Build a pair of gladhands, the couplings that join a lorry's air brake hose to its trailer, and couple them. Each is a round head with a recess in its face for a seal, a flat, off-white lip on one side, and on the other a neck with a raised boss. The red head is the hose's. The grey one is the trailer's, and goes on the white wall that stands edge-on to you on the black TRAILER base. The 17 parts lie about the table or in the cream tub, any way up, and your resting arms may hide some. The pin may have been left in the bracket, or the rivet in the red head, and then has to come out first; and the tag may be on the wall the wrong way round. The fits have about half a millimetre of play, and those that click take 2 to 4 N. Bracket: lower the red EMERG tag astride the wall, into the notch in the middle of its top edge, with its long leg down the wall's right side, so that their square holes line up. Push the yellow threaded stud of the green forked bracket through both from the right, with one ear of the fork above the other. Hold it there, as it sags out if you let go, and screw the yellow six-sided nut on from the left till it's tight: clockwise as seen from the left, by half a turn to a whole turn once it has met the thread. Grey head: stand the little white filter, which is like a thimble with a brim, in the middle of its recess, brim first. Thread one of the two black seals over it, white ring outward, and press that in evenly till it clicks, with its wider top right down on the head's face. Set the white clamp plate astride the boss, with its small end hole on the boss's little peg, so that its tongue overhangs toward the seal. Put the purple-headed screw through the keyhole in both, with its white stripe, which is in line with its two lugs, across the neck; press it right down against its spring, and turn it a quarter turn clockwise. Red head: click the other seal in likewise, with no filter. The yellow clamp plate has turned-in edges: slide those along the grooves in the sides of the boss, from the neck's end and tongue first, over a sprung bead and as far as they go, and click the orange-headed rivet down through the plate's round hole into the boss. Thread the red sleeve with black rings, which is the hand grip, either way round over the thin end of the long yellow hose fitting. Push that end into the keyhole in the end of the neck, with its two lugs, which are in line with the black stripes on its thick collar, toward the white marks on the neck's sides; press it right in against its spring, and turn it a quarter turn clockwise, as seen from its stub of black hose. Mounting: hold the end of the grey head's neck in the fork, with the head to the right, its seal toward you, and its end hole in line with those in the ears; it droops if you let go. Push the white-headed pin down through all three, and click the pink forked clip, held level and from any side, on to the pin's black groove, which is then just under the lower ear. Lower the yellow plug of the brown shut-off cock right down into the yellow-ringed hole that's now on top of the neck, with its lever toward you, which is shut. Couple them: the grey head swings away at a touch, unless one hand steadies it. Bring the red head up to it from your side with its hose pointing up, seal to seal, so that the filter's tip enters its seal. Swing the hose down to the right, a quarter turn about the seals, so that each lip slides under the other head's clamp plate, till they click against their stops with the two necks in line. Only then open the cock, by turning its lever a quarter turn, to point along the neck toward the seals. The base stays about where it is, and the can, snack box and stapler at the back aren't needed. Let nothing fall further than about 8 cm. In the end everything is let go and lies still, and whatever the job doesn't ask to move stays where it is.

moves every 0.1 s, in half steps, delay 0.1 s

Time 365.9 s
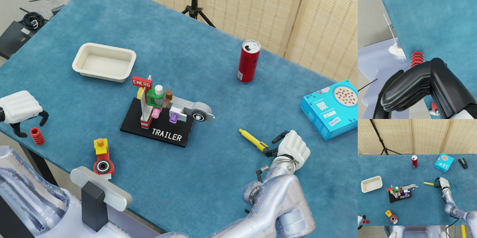C557 R564774406442554560571499570030e548685321 L395768416518596480573500568044e347666368

R483532510 L502534496
R483530510 L502532496
R489524509 L501526497
R490520506 L501522497
R490512504498498501494 L501514497500502500491
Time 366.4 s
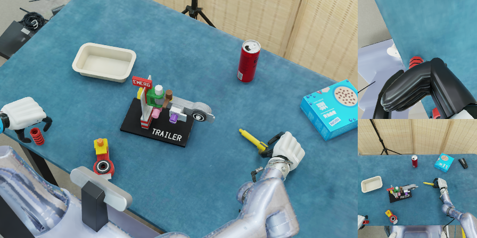C557 R561780409442554560571499570030e543692323 L396775416518596481573500568044e348672368

R495506503498498501494 L501508497500502500491
R499502503500500500492 L499504498500500500490
R498502501500500500493 L498504497498500501493
R497502499500500500477 L497502499498500501473
R500502500500500500479 L497502499500500500476
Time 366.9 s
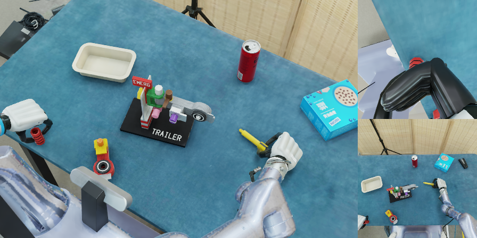C557 R560781410441554560571499571023e542693323 L397777416518596481574500567027e348674368

R500502500500500500483 L497502499500500500479
R500502500500500500483 L496502498498500501479
R499502498500500500483 L499500498498500501479
hold
hold
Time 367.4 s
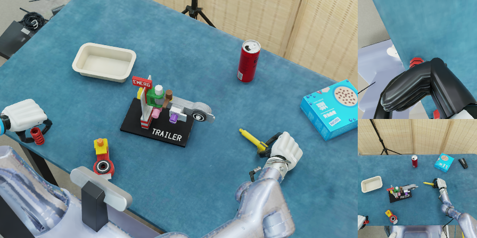C557 R561781410441554560571499570022e543692323 L396777416518596480574500567026e348673368

hold
R499472498 L500470500
R500444500 L500440500
R499410494500498504490 L500424519511512510490
R488396481498494508490 L498424532517524520490
R467412457496490512490 L505434542524534528490
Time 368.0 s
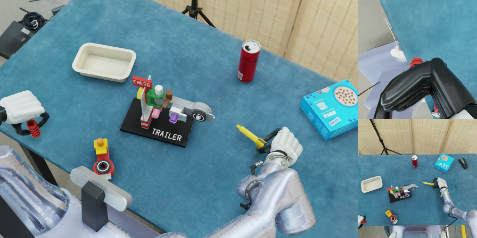C557 R557770407437553557569504572022e549680322 L396766417511598483578502563026e347663369

R453430442492490514490 L508446547527540533490
R438450430491488515490 L517450546527540533490
R440454429492490514490 L522450547529542532490
R436462427492490514490 L529450543529542529490
R434464428492490514490 L531452542529542529490
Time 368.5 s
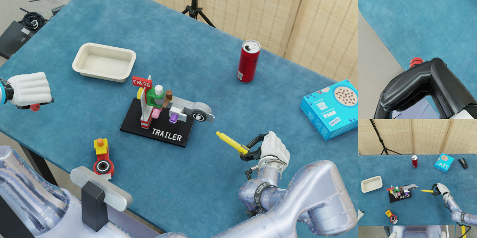C557 R541755391425547546559518578022e557660314 L399752429481598510593515534026e351649374

R431466430492490514490 L537452541529542529490
R429466434492490514490 L541452540531544528490
R421468448492488514490 L547454534530544526490
R414470459492488514490 L549454531532546525490
R426478487495494508490 L555454527532546525490
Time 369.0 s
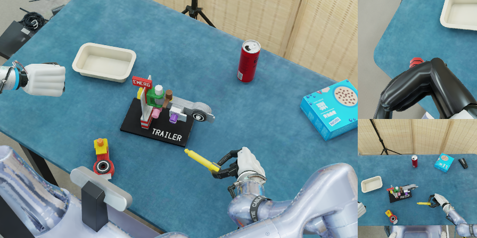C557 R520747374414538534547532582022e559650309 L409741438468583546594535503026e356641379

R445486510 L558456525532546525490
R473492514e492506521 L562456521533546522490
R491496505 L563458518531546521490
R503500501 L566460511531546521490
L567462506533548520490
